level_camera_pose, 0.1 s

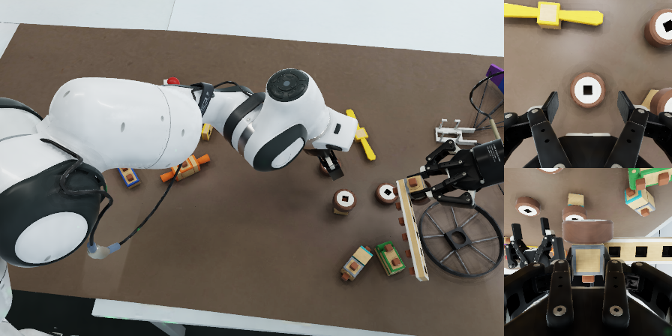R 315 696 353, -78 63 -1, 1 0 -100, 32. L 177 816 483, 35 93 12, 34 -1 -94, 77. Camera 859, -1 87 49, 100 1 0
R579674338422563499501500400032 L544704371535593512534499406077

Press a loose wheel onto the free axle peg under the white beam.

R580670346420560501500502400000 L545704371535593513535500406077
